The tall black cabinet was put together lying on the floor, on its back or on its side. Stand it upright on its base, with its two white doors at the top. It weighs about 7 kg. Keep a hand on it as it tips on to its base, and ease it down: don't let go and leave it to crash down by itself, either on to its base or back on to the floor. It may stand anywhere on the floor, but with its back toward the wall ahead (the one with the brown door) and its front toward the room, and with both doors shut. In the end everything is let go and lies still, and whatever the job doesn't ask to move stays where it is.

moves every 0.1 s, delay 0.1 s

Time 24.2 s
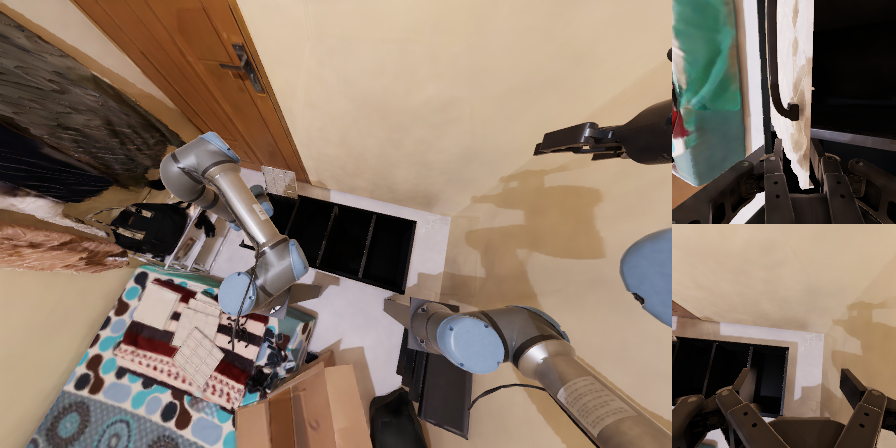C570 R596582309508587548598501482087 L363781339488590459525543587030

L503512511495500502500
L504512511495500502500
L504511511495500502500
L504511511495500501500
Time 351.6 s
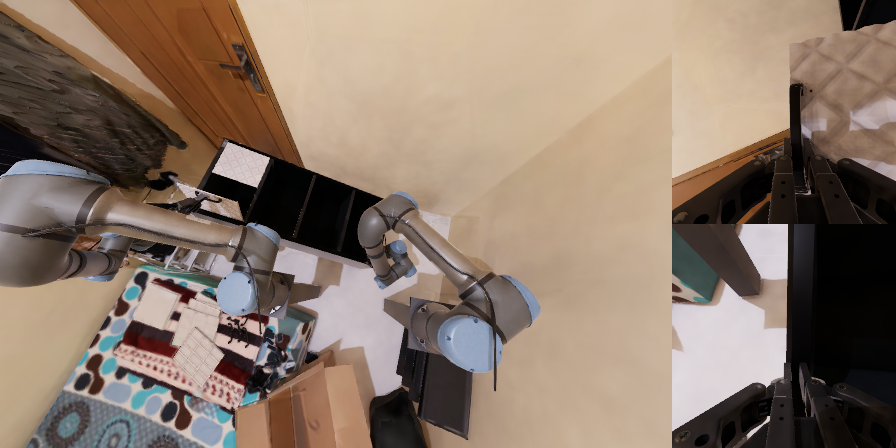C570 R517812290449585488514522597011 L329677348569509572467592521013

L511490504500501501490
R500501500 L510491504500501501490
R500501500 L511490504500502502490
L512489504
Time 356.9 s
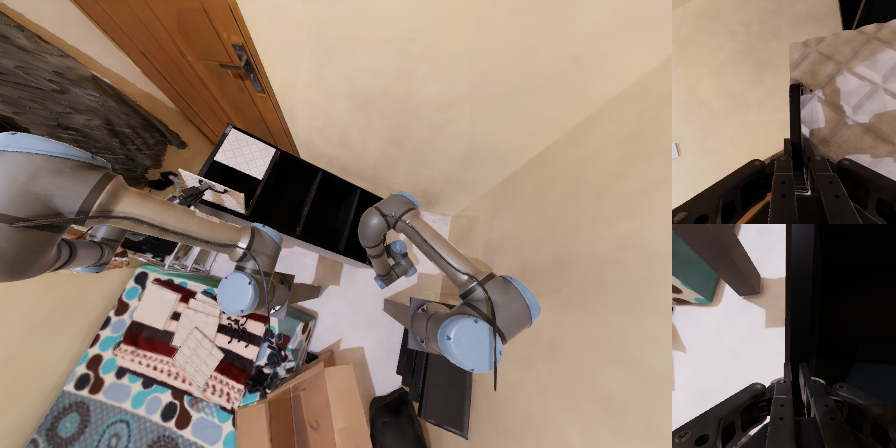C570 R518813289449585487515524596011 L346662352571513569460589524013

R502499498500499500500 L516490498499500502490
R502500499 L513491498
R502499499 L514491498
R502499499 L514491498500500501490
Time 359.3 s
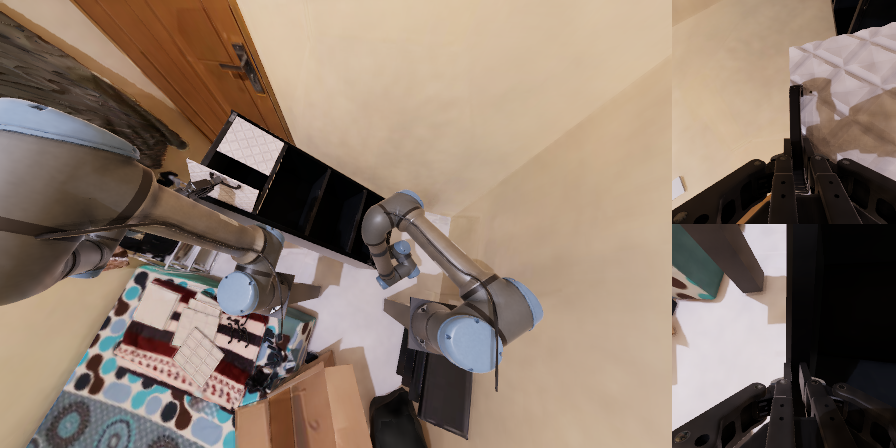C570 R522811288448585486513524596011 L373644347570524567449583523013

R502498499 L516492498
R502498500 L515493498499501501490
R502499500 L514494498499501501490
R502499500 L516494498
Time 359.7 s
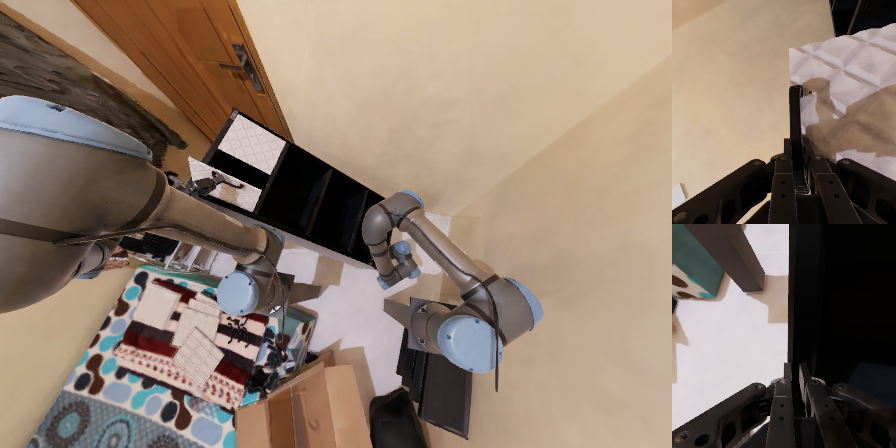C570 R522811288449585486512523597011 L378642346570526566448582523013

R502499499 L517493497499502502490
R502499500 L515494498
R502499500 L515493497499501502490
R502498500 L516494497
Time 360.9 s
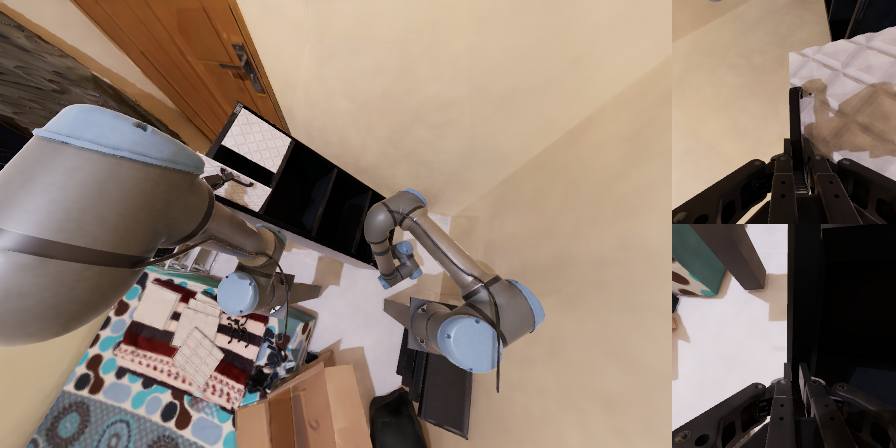C570 R525810287449585486511522597011 L393635343570533564443579522013

R503498499 L517494497499501502490
R502499500 L515495498
R502499500 L515494498499501502490
R502499500 L515494498
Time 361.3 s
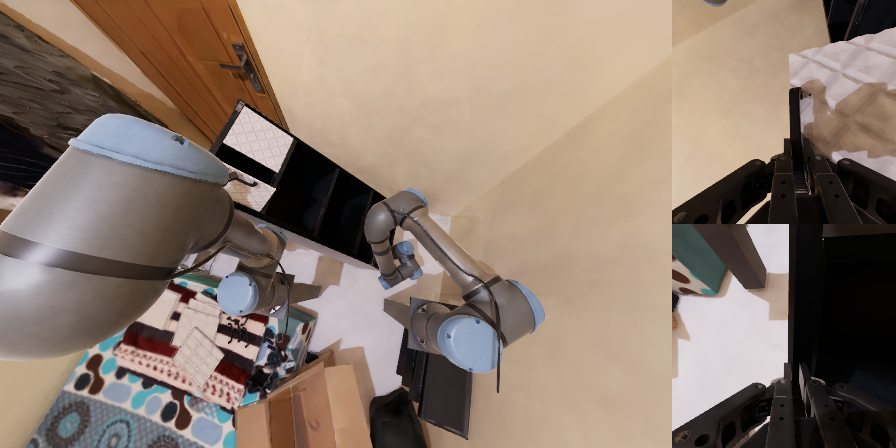C570 R525809287449585486511522597011 L397633342570535563441578522013

R503498500 L517494497499501502490
R502498499501499500500 L515495497
R502499499 L515495497
R502499499 L515495498499501501490
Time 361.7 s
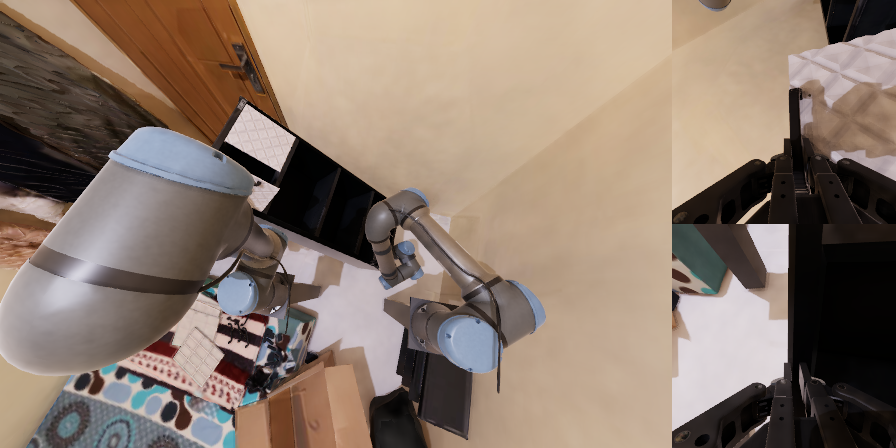C570 R526809287449585486510522597011 L402631341569537562439576522013

R503499499 L517494498
R503499499 L515495498499501502490
R503499499 L514495497
R502499499 L515495497499501501490
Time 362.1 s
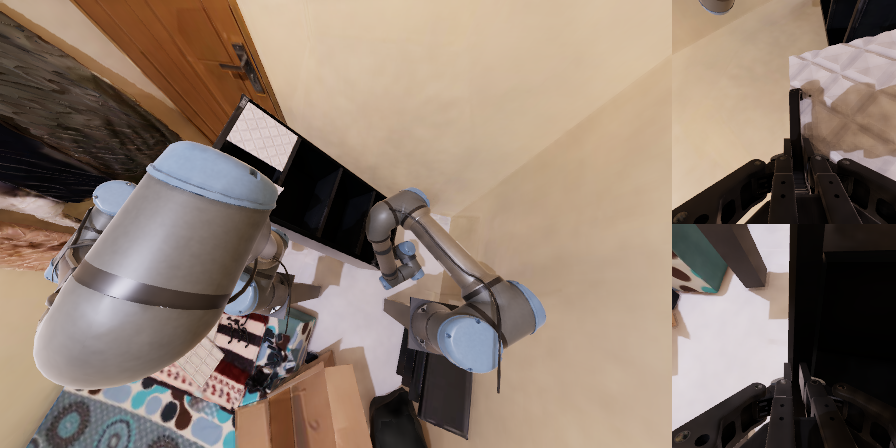C570 R527808286449585486510521597011 L407629340569539561438575522013

R503498499500499500500 L517495497499501501490
R502498500 L515495498
R503499500 L515496498499500502490
R502499500 L514495498
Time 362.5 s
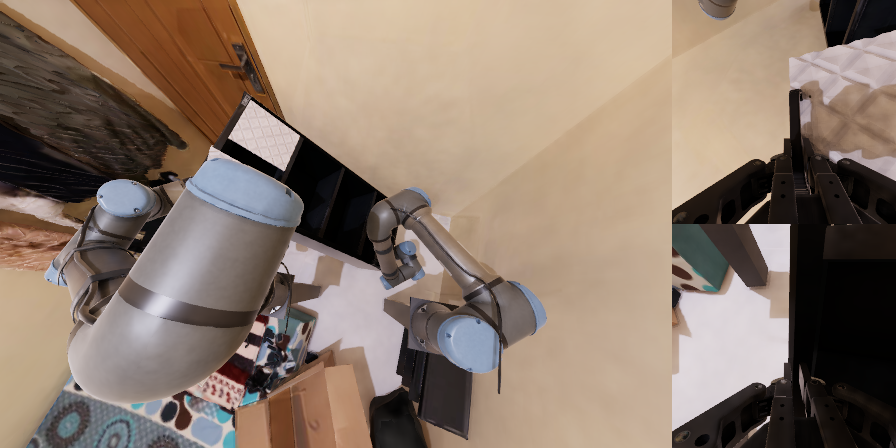C570 R528808286449585486509522597011 L412627339569541560437574521013

R502499499 L515495498499500502490
R502498499 L513495498
L510497499
R502499500501499500500 L509498499500501500490
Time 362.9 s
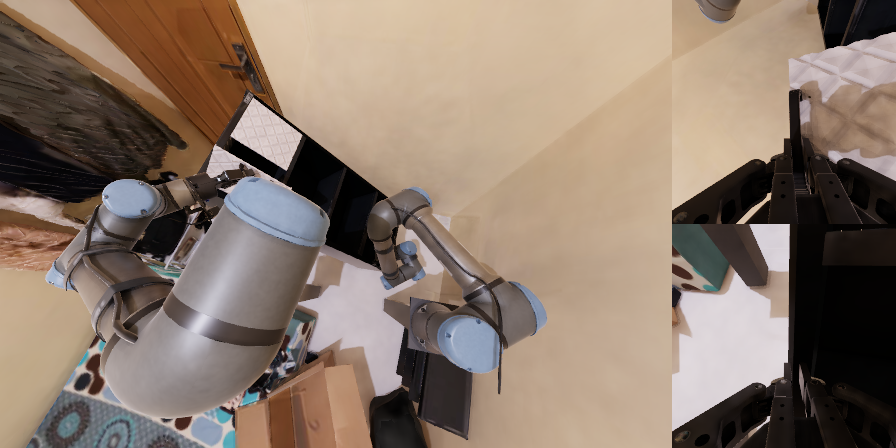C570 R529808286449585486509522597011 L417625338568544559435573521013

L509498499
R502499500 L510497499499501501490
L509497499
L508497499
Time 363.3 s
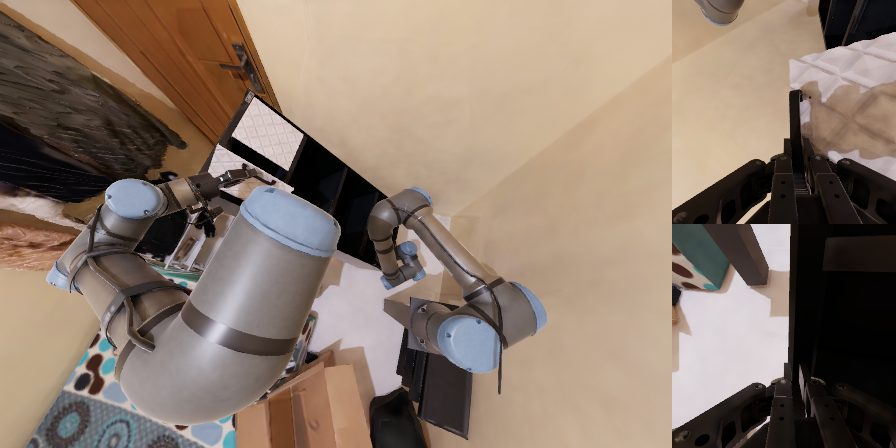C570 R529807286449585486508521597011 L420625338568544559434572521013

L505498499
R501499500 L505498500
L505499500
L506498500500500501490
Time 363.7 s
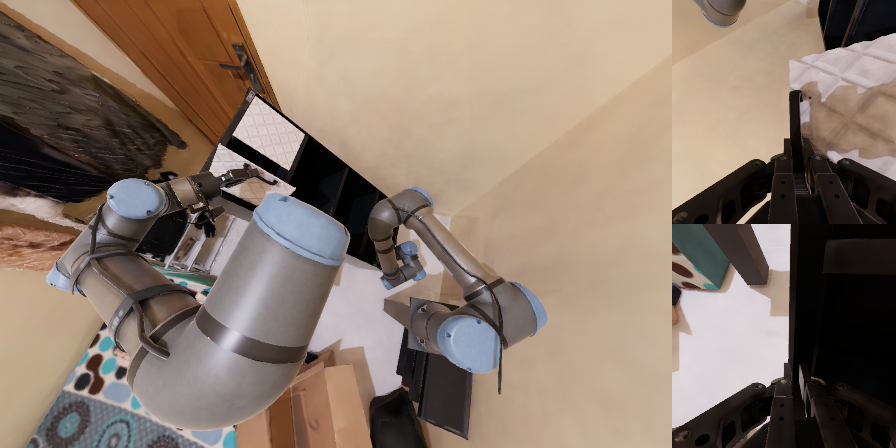C570 R529807286449585486508521597011 L421624337568545558434572521013

R501500500 L506499499
L505498500
L504499500
R501499500 L504499500
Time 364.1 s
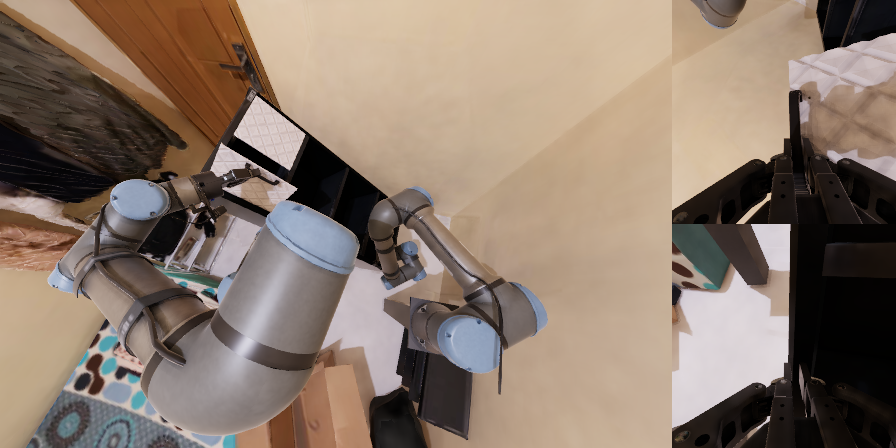C570 R530807286449585486508521597011 L423623337567546558433571521013

L504499500
L504499500
L504499500
L503499501
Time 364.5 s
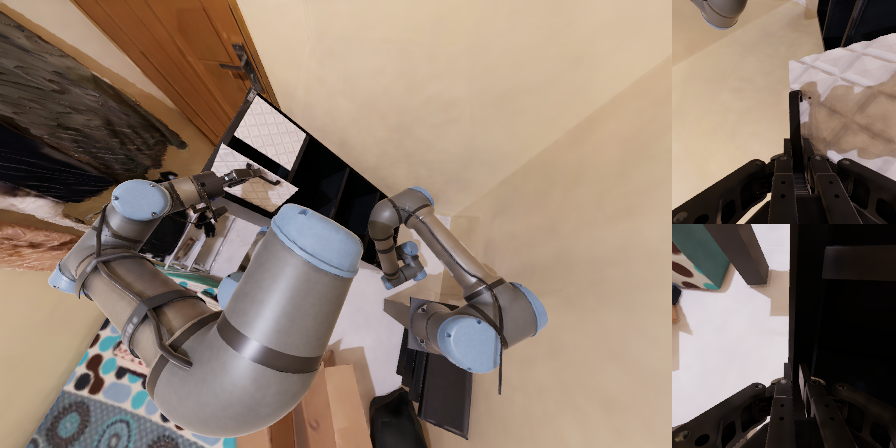C570 R530807286449585486508521597011 L424623337567546558433571521013

L503499501499500500490
R501500500 L503499501
L504498500
R501500500500499500500 L503498500
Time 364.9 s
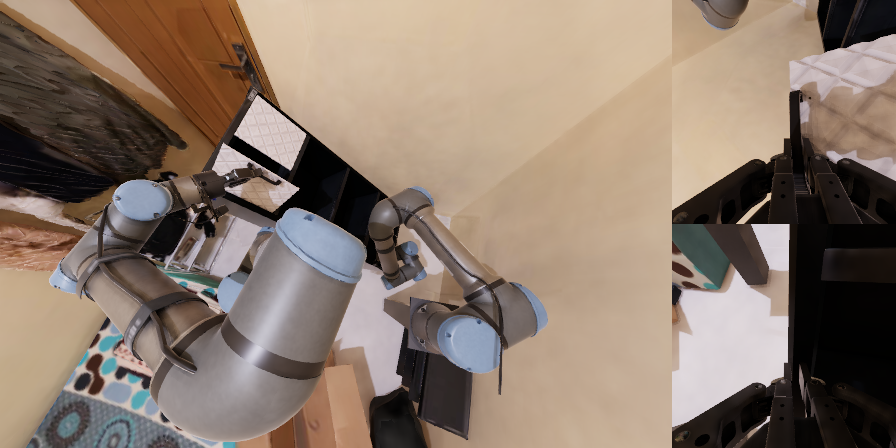C570 R530807286449585486508521597011 L425623336567547558433571520013

L503498500
L503499500
R501499499 L503499500
R501499500 L502499501
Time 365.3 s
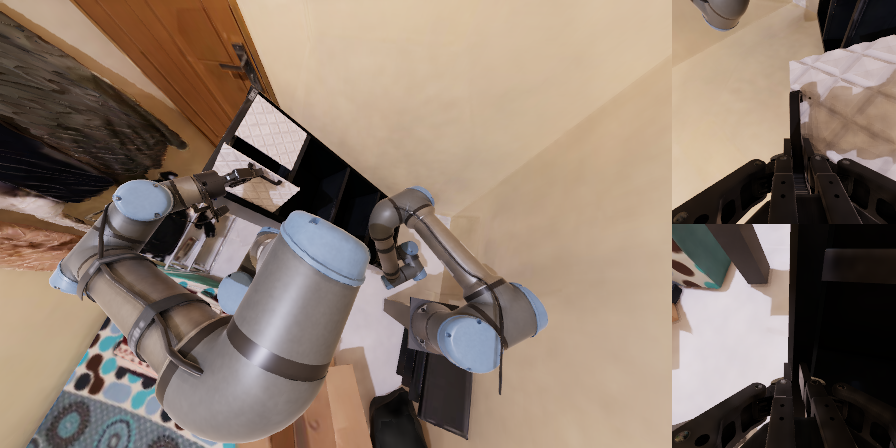C570 R530807286449585486508521598011 L426623336567547558433571520013

R500499500 L501499501
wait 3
L501499501
R500500500
L502499501
L503499501500500501490
R501500500 L505498501
L505498502
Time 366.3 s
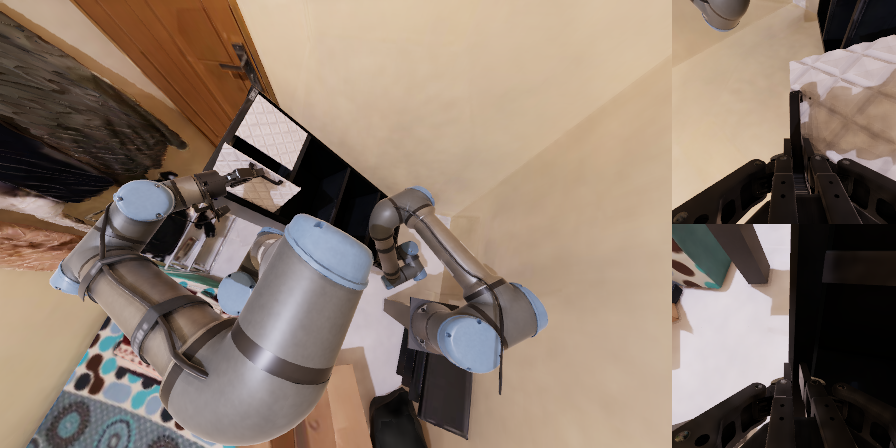C570 R530807286449585486508521598011 L427622336566548557432570520013

R502499500 L507498502499500500490
L508497502
R502499499 L511497501499499501490
R502499499 L511496502
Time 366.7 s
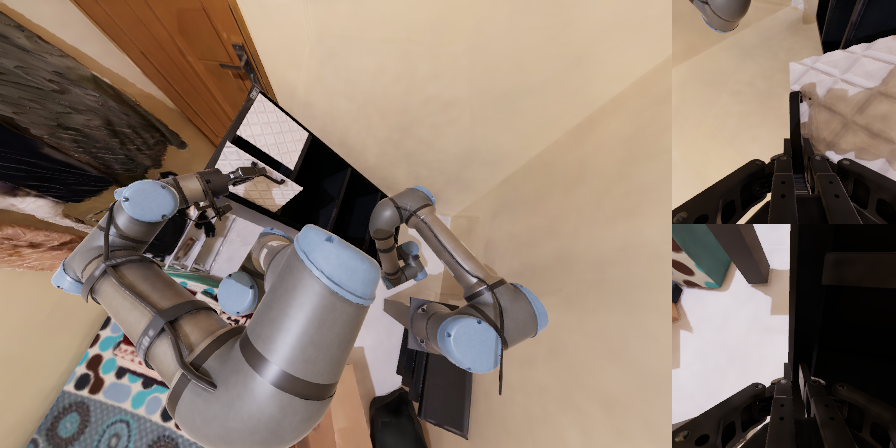C570 R531807286449585486508521598011 L430622336566549557431570519013

R503499499 L514496502499499502490
R503499500 L514495503
R503499500 L516495502498500502490
R503499500500499501500 L515495503499500502490
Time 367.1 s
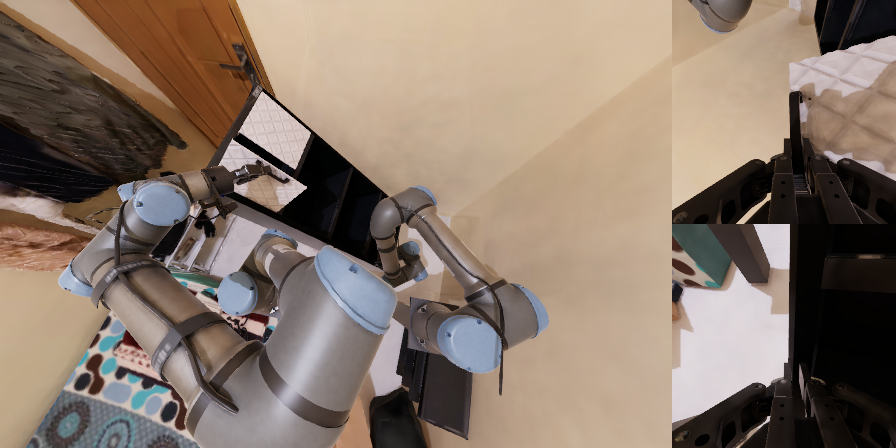C570 R532806285449585486508521598011 L434620337564552557430569517013

R503498500 L516495502499499502490
R503498499 L516495502499499502490
R502498500 L516495502
R503499499 L516495503499500501490
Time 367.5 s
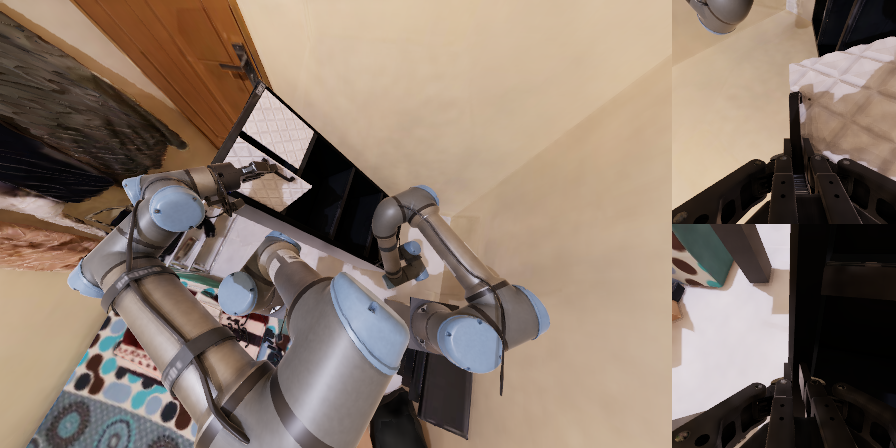C570 R533806285449585485507521598011 L439619337562555556427567515013

R503499500 L516495502499500501490
R503499499 L516495502499499502490
R503499499 L516495502499499502490
R503499499 L516496502499499502490
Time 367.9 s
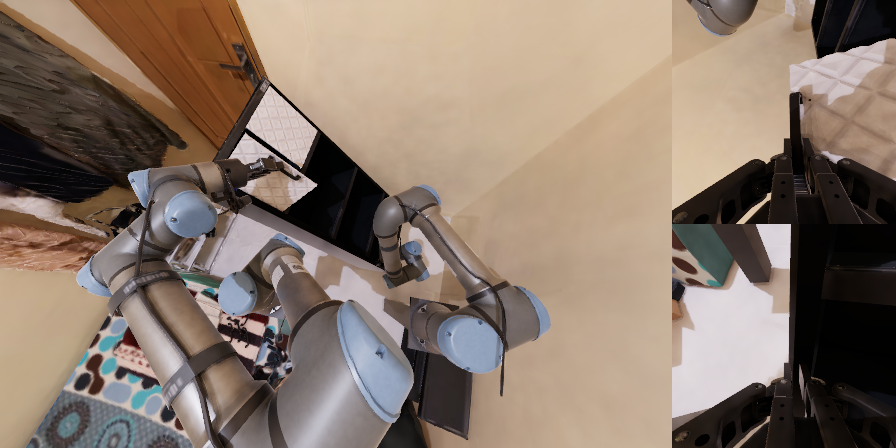C570 R534806285449585485507521598011 L445618337560558555426565513013

R503499500501499500500 L516495502498500502490
R503499499 L516496502498499502490
R503498499 L516496502
R503498500 L516495502499499502490
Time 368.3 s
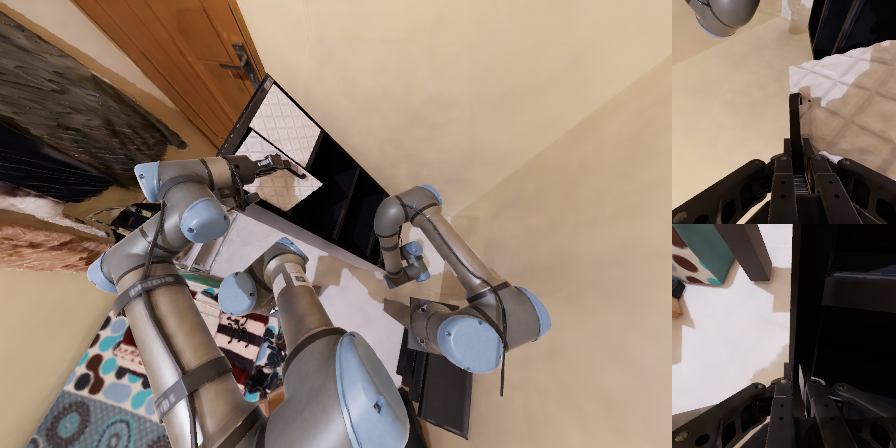C570 R535805285449585486506520598011 L451617338558561554424564510013

R503499500 L516495501
R503499500 L517496501498499502490
R503499499 L516496502
R503499499 L516496502499499502490
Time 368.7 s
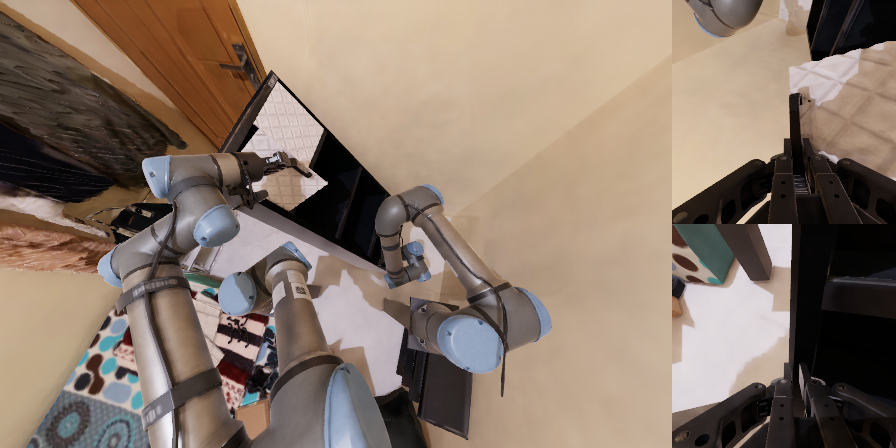C570 R536805285449585486506520598011 L456615338556563554422562508013

R502499500 L510497502
R502499500 L510497501499500501490
R502499500 L509498501499500501490
R503500499 L512497501
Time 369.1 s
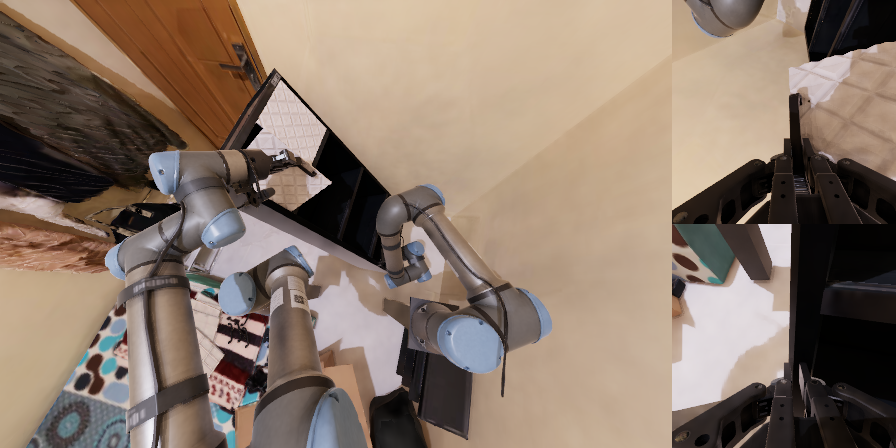C570 R537805284449585486506520598011 L460615338554565553421561506013

R502499499 L510496502500499501490
R502499499500499500500 L509496502
L509496502500500501490
L509497501
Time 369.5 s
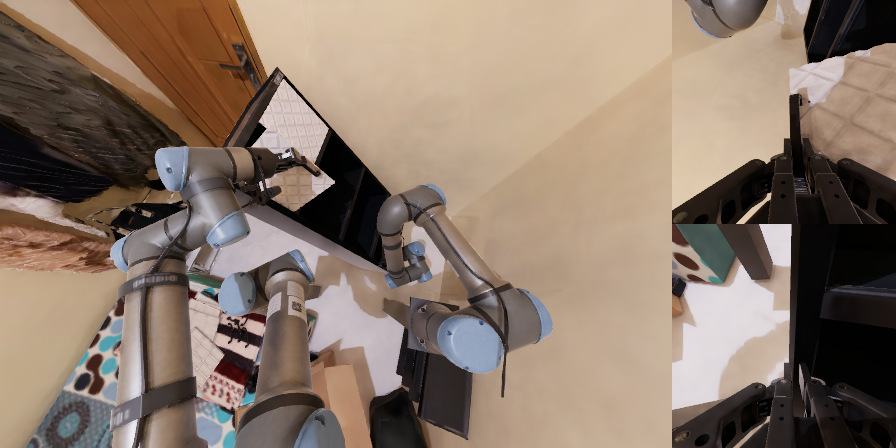C570 R537805284449585485505520598011 L463615338553567553420560504013

L506497501
R501499500 L505497501500500500490
R502499500 L505497502
L507497502
